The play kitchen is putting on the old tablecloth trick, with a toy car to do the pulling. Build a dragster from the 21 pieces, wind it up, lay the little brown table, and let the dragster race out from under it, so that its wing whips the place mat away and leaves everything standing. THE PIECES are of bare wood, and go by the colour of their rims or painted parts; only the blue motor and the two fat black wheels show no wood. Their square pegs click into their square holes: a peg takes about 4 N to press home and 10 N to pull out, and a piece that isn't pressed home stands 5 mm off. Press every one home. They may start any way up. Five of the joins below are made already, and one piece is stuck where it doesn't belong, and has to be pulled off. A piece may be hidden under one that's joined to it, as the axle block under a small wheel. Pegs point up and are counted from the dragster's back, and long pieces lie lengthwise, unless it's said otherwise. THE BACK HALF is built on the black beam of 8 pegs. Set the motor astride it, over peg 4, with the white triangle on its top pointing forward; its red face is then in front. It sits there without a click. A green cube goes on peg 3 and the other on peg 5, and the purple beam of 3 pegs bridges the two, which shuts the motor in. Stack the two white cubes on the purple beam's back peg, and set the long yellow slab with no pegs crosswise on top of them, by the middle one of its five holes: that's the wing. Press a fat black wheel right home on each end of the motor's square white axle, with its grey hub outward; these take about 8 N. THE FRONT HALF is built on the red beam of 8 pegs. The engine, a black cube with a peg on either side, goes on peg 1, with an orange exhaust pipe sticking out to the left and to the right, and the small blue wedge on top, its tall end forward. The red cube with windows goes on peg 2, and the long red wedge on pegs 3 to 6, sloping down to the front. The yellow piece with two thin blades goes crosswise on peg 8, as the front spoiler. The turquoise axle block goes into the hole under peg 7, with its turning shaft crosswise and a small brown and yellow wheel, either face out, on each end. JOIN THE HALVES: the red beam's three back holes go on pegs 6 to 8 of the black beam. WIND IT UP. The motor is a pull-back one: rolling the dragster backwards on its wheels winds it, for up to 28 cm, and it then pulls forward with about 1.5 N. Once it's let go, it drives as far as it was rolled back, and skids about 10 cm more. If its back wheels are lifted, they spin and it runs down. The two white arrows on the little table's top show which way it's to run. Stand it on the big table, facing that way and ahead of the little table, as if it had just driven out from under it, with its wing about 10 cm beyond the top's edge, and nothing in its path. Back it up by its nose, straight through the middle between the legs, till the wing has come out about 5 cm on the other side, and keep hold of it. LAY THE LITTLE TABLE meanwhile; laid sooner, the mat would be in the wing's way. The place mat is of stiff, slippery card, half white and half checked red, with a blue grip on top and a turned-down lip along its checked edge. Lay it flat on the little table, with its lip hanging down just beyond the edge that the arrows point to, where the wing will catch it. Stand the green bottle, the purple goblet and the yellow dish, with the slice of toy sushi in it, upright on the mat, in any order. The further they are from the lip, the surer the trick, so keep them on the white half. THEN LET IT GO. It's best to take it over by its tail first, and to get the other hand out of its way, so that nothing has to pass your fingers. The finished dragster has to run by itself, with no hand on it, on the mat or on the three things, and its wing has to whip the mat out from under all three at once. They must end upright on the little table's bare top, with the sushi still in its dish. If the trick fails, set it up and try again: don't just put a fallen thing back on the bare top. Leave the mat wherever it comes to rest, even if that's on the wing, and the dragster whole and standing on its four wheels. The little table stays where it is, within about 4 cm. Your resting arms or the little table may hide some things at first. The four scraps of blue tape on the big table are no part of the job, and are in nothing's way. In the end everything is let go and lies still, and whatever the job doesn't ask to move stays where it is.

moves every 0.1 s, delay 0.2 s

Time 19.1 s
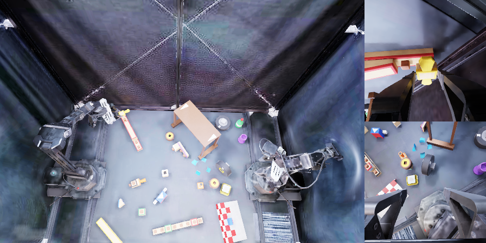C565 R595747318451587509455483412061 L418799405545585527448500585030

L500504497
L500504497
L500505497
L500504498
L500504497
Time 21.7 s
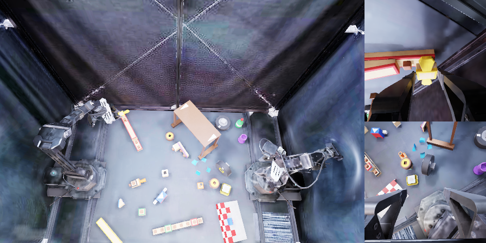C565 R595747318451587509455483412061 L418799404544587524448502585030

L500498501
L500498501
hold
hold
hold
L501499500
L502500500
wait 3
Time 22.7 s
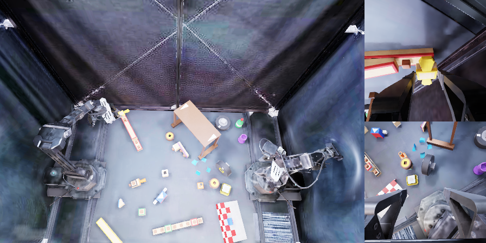C565 R595747318451587509455483412061 L418798405544587524447502585030

hold
L501501500
L501502500
L501503499
L500504499
L500505498
L500505497
L500505497
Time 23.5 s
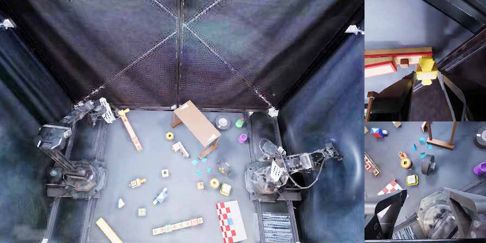C565 R595747318451587509455483412061 L418798406544586526447502585030

L500505496
L500505496
L500505496
L500505496
L500504497
L500504497
L500502498
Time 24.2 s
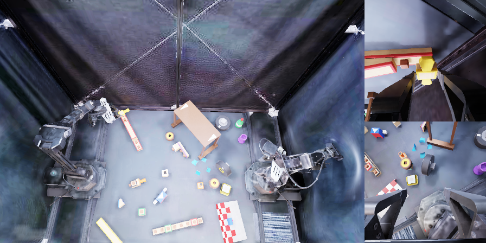C565 R595747318451587509455483412061 L418799405544586525447502585030

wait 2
L501500499
hold
L501500498
L502500498
L502500498
L502501497
L502500497
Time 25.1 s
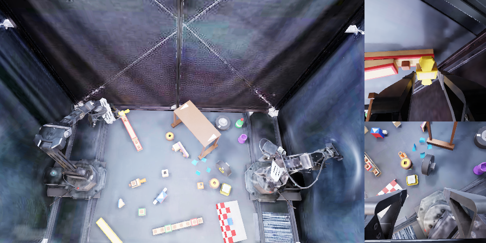C565 R595747318451587509455483412061 L418799405544586525447502585030

hold
L500500501
L499500502
L499500502
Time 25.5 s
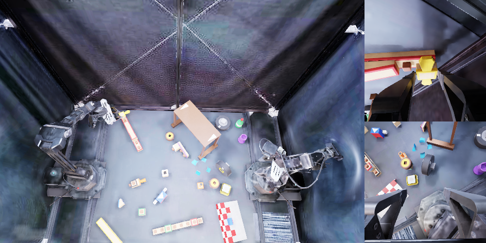C565 R595747318451587509455483412061 L418800404544587524448503585030

L498500503
L498500503
L499499502
L499499503
L498499503
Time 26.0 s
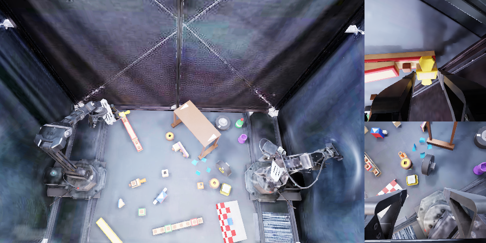C565 R595747318451587509455483412061 L418800404544587524448503585030

L498498503
L498498503
L499498502
L499499502
L499499502
L499499502
L499499501
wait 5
L500502500
L500505499
L499508498499500500490
L499509496
L499510494497501500490
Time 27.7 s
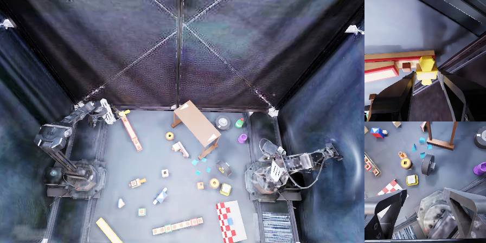C565 R595747318451587509455483412061 L418800405544586525448502585030

L498511492496501501490
L498514491496501501490
L498515490496501502490
L498515488495501502490
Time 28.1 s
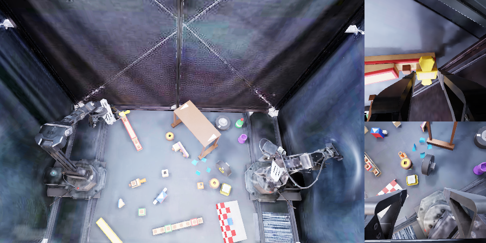C565 R595747318451587509455483412061 L418802405544586525448502586030

L500500500500500500490
L500500500
L500502498
L500502498
L501502498
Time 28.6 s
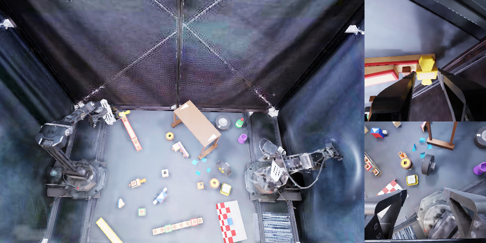C565 R595747318451587509455483412061 L418802405544586525449502586030

L501502497
L501502498
L501502498499500500515
L501502498499500500515
L500502498499500500511
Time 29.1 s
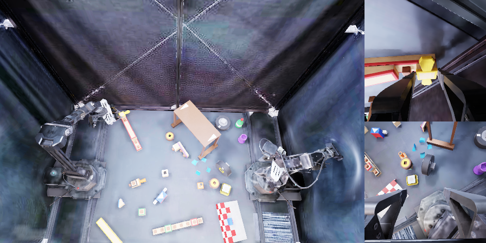C565 R595747318451587509455483412061 L418802405544586525448502586032

L500501498
L499498497
L497495497
L497484494500502500514
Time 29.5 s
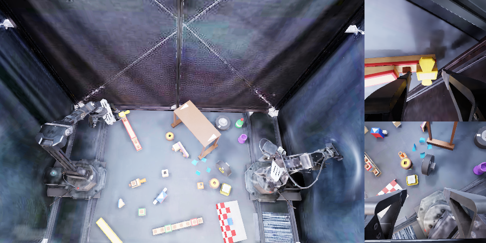C565 R595747318451587509455483412061 L418802405544586525448502586044

L498475492500503500514
L514469482500510500508
L530469474499516500500
L546468463498524501500
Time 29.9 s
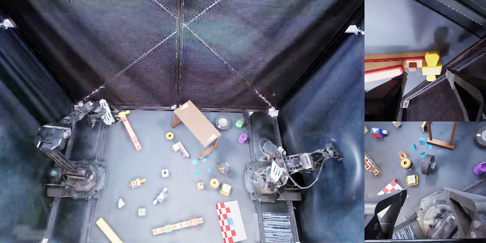C565 R595747318451587509455483412061 L418798402544587521451504587057

L555468456497528502500
L553468449497530503500
L548469445496530504500
L540469440496531507500
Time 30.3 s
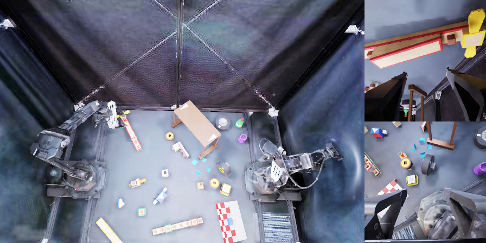C565 R595747318451587509455483412061 L433790388546589504475508597057

L534469436496531509500
L525470432497532511500
L518471430498532513500
L508472429500533515500
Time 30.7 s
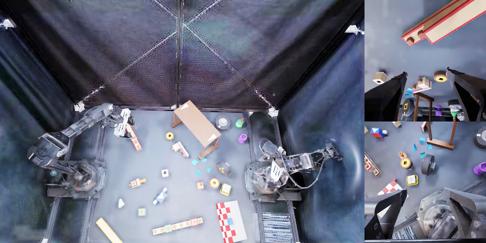C565 R595747318451587509455483412061 L447781367535592482511515598057

L502472429501533517500
L493474434505532519500
L486476438507532519500
L480479445511531518500
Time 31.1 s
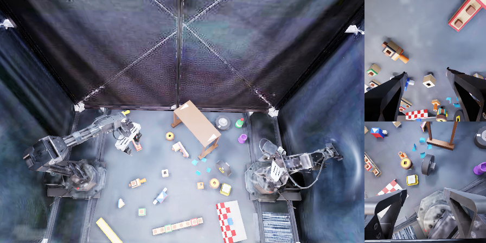C565 R595747318451587509455483412061 L451773341507596471543523587057

L478482451513529518500
L477486459517528515500
L476490465519527513500
L477495470521527510500
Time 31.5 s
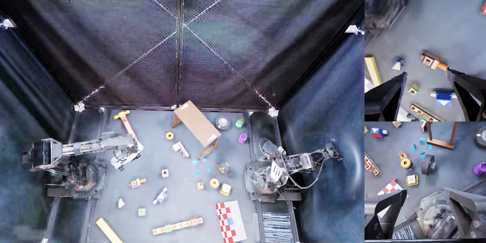C565 R595747318451587509455483412061 L445766319473596489569527568057

L477500474522527508500
L479506479522528504500
L481510482523528501500
L485515484523529498500
